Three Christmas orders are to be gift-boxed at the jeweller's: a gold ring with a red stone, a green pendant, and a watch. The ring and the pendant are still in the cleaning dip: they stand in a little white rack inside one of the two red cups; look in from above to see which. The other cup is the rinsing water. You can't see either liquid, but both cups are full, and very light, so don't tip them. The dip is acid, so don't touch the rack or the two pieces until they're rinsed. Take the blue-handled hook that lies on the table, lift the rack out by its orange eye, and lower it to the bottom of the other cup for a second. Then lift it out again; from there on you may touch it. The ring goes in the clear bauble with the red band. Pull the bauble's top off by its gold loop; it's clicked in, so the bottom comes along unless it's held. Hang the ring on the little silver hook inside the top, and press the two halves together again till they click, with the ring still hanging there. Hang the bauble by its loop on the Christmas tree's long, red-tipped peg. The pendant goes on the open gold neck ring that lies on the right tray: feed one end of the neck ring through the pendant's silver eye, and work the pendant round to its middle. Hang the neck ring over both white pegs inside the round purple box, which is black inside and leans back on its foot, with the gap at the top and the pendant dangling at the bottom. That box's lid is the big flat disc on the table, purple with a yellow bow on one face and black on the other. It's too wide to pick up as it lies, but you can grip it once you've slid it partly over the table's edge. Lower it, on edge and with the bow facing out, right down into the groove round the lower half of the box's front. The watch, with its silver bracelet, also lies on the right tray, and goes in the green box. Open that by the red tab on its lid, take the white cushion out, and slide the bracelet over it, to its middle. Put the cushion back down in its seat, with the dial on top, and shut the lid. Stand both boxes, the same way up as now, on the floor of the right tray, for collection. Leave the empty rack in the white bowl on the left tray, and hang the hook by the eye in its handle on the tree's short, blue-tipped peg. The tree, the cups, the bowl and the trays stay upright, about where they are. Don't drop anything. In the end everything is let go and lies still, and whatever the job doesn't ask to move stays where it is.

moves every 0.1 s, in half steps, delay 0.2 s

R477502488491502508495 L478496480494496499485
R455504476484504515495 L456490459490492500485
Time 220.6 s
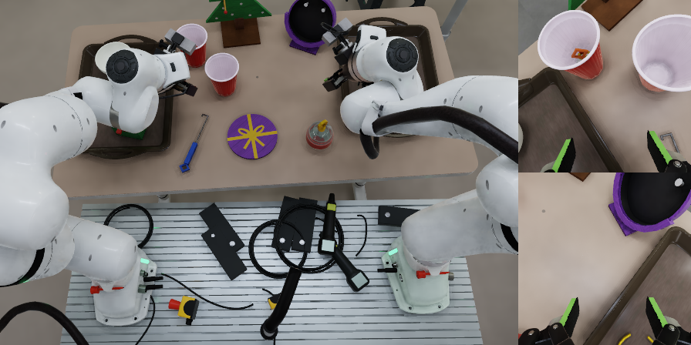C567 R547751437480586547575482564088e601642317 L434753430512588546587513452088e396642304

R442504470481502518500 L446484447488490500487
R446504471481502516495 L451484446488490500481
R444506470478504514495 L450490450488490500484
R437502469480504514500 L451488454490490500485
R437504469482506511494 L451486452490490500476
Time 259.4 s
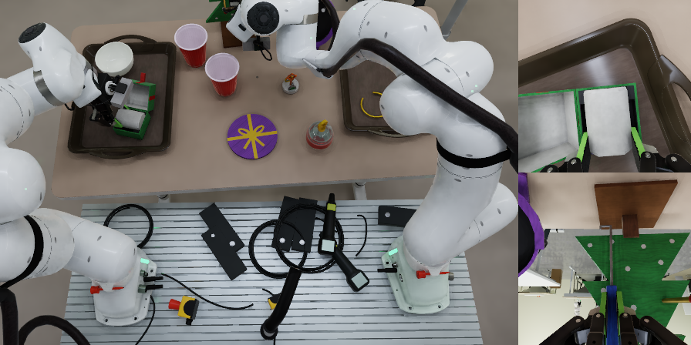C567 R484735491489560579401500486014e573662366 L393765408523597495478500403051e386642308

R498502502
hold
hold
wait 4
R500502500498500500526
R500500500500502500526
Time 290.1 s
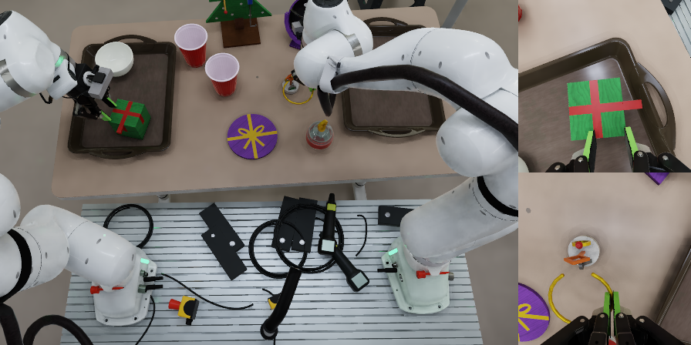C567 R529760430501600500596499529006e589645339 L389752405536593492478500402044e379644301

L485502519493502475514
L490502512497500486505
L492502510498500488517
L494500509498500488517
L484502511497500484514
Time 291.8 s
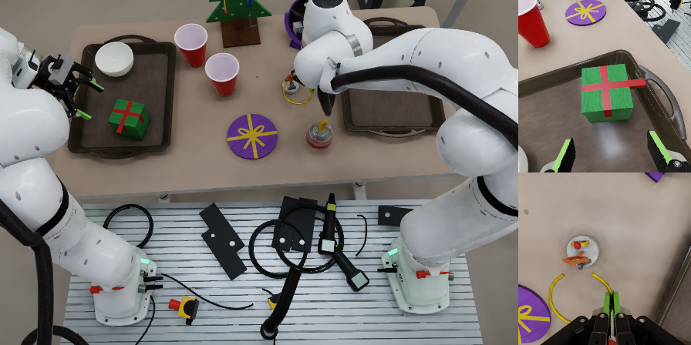C567 R529761430501600500597499525006e589645339 L381753411565575484477500403088e389646331

R497512496500514502494
R499512492500520502494
R499512492500516500494
R499510492500520500494
R499508492502526500494
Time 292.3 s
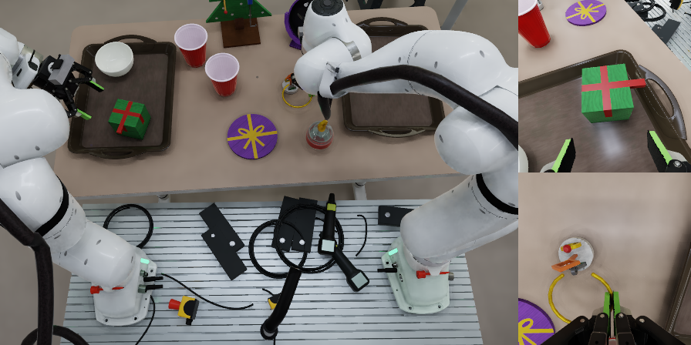C567 R529766428500600500599500511006e589645340 L381753411565575485477500403088e389646332

R501508494502516500494
R499504496
hold
hold
hold
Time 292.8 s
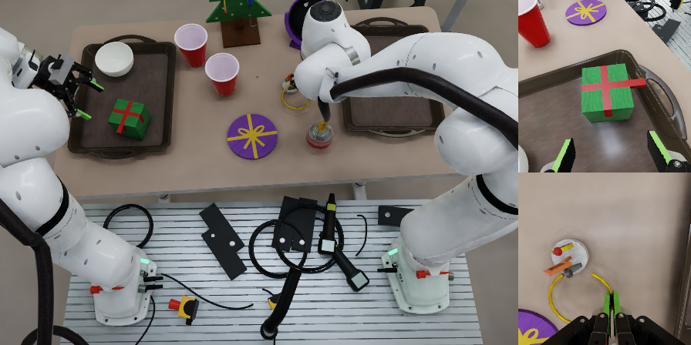C567 R529767427501600500600499499006e588645340 L381753411565575485477500403088e389646332

hold
R500500498500504500494
R499500496500510500494
R499500494500512500494
R501500494500514500494
R501500494500514500494
R499500496500514500494
R499500496500512500494
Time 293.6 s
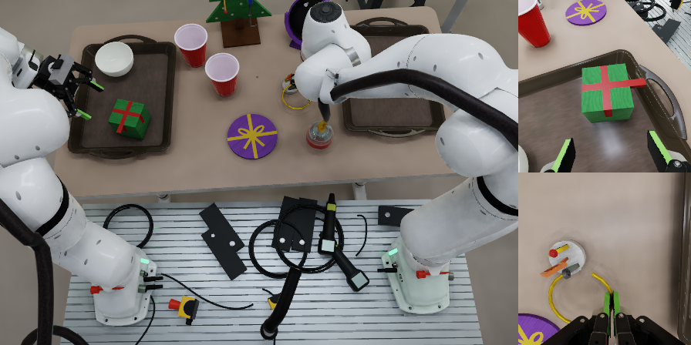C567 R529767426501600500599499490006e589645339 L381753411565575485477500403088e389646332

R499502494500512500494
R499502494500514500494
R497502494500514500494
R498500498500508500494
hold
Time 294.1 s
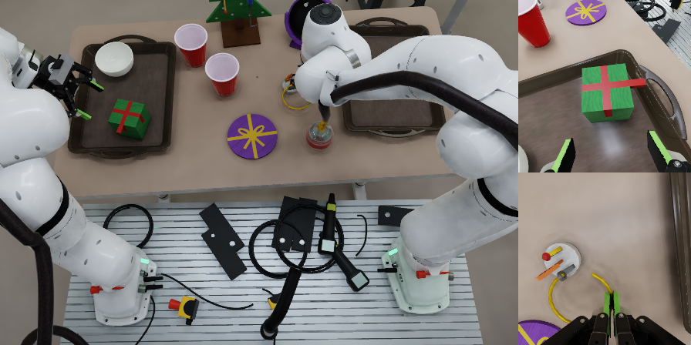C567 R529767425501600500598499478006e589645339 L381753411565575485477500403088e389646332

hold
hold
R500500498500504500494
R499498496500508500494
R499498494500516500494
R496498491500522500494
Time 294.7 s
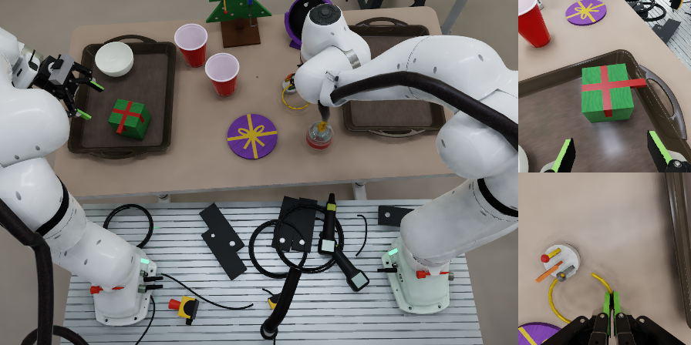C567 R529767425501600500597499474006e589645339 L381753411565575485477500403088e389646332

R496498491500524500494
R496498491500524500494
R499494492500518500494
R499490494500512500494
R499486496
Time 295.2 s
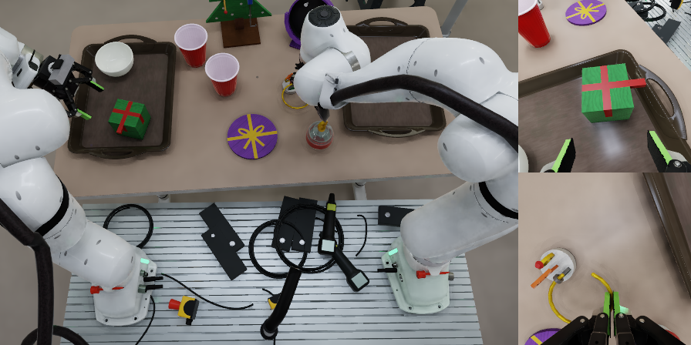C567 R528767423501600500590500457006e589644337 L381753411565575485477500403088e389646332

R500482498
R498474498501500492494
R498466498501500484494
R498458500503500471494
R498454502504500465494
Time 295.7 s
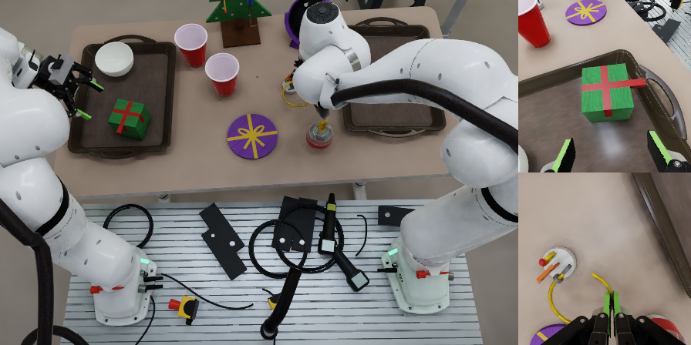C567 R528762422504600501589497454006e589644335 L381753411565575485477500403088e389646332

R497454505507502462494
R494456503510502464494
R496462503518500466494
R494468501523498469494
R496472501527496471494
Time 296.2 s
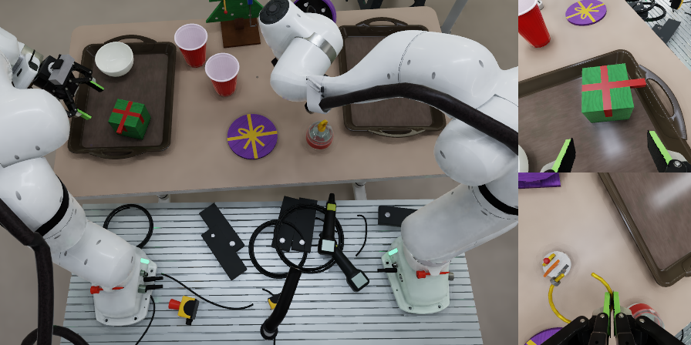C567 R528749422537593509583472452006e585645338 L381753411565575485477500403088e389646332

R498472502527498469494
R498470509525498471494
R496472511526498475494
R503472538524494489494
R509474559520492500494
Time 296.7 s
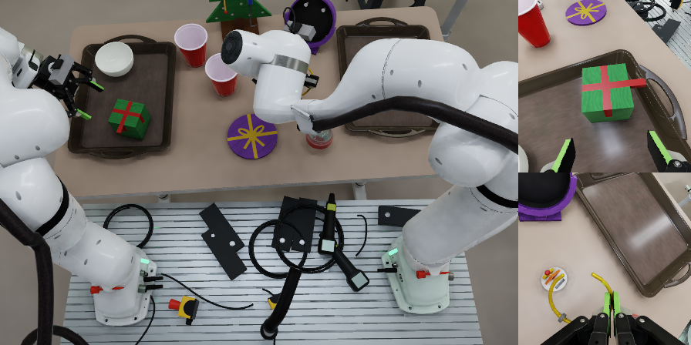C567 R527742422556577529577463448006e582646339 L381753411565575485477500403088e389646332

R514482556513494506494
R514490554513492504494
R508492557517490503494
R510492553515492503494
R512498555515494505494
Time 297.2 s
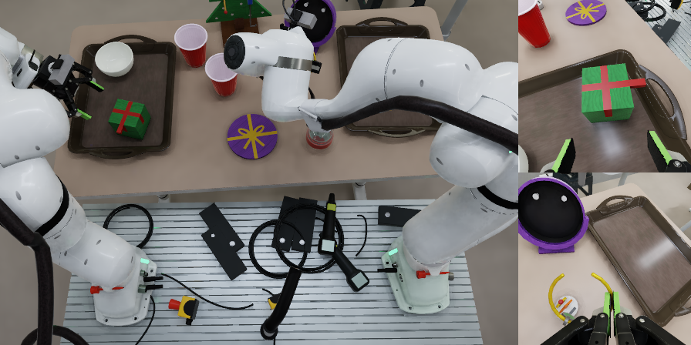C567 R529737435555571544580471447006e582646339 L381753411565575485477500403088e389646332

R509498559519492505494
R510500553515492503494
R512506557515492503494
R507506562517492505494
R508510555515492505494
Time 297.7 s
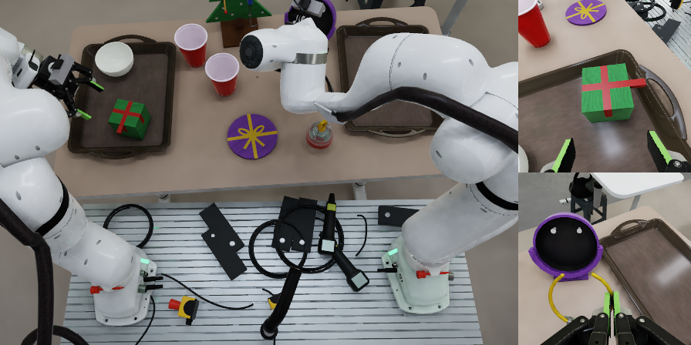C567 R532736449549566557584481450006e584646340 L381753411565575485477500403088e389646332

R510516557513492506494
R508514557517492505494
R509518551515492503494
R506520546513494504494
R503512536513494504494
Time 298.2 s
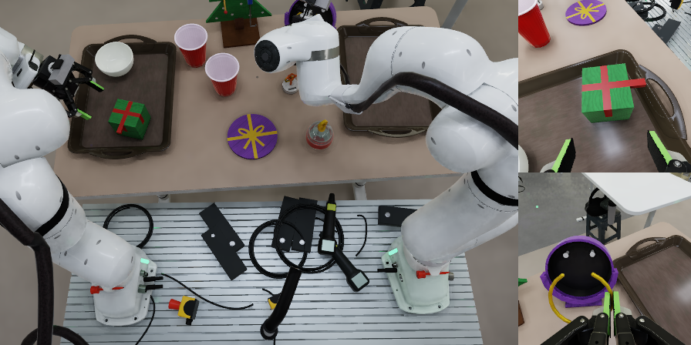C567 R535739465541558570589492454006e584647344 L381753411565575485477500403088e389646332

R505512536511494502494
R506516531507496503494
R502510524507498503494
R499506516504498501494
R501506514504498501494
